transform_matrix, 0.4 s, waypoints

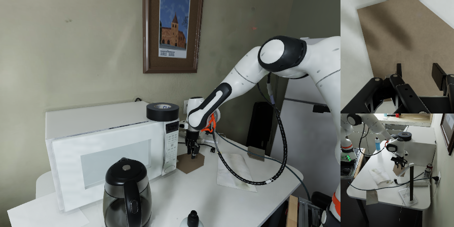R 602 -218 35, -1 -2 -100, -85 53 0, 49. Camera 191 545 551, 58 -76 -30, -79 -61 4
matrix: -0.531 -0.847 -0.008 0.602 -0.847 0.531 -0.022 -0.218 0.022 -0.005 -1.000 0.035; gripper: 0.049

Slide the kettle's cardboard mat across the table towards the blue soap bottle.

matrix: -0.821 -0.571 0.001 0.617 -0.571 0.821 -0.027 -0.227 0.015 -0.023 -1.000 0.040; gripper: 0.040
